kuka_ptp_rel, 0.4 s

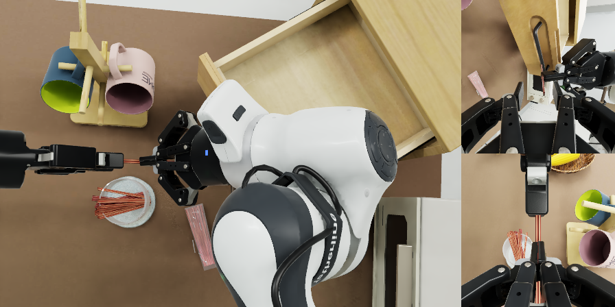R joints -12 13 26 -92 40 110 -90, 603 -80 337, -4 71 -71, 100 6 0, 3. L joints -7 12 -18 -99 -67 120 9, 598 -26 342, 6 -90 -43, 3 -43 90, 44. Camera 553 -140 1010, 10 -8 -99, 5 -99 9

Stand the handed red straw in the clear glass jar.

R: GRIP(0.3)
L: PTP_REL {A1 -0.06, A2 0.59, A3 0.13, A4 1.51, A5 1.53, A6 -1.02, A7 -1.10}
L: GRIP(21.8)
